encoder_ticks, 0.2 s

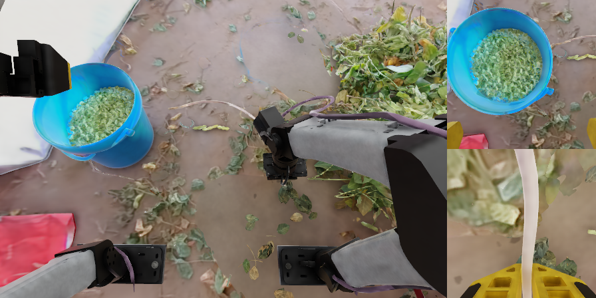R joints 24 103 45 -39 11 25, 227 -173 65, -2 -23 -97, 0 -97 23, 7. L joints 12 78 98 -84 6 11, 276 281 406, 47 0 -89, 0 -100 0, 94. Camera 79 -2 648, 35 0 -93, 1 -100 0
2320,3221,2565,1604,2178,2332,7,2184,2931,3167,1096,2112,2168,94

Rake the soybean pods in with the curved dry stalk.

2305,3266,2578,1640,2178,2316,0,2184,2931,3167,1096,2112,2168,94
